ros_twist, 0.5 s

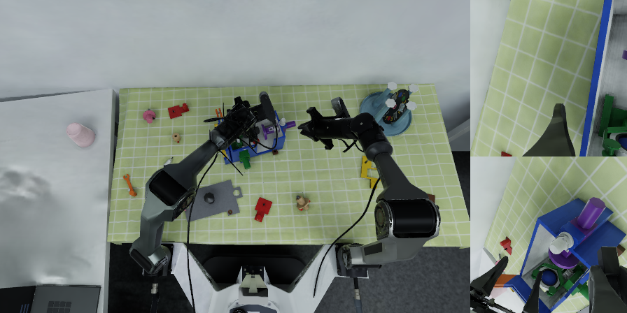R 380 -169 154, 35 56 -75, -60 -48 -64, 11. L 428 7 131, 42 -7 -91, -86 -34 -37, 61. Camera -4 -1 999, 33 5 -94, 0 -100 -6

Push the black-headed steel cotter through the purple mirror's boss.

right_twist: {linear: {x: -0.012, y: 0.002, z: 0.048}, angular: {x: -0.25, y: -0.56, z: 0.35}}
right_gripper: {position: 0.000}
left_twist: {linear: {x: 0.000, y: 0.000, z: 0.000}, angular: {x: 0.00, y: 0.00, z: 0.00}}
left_gripper: {position: 0.060}
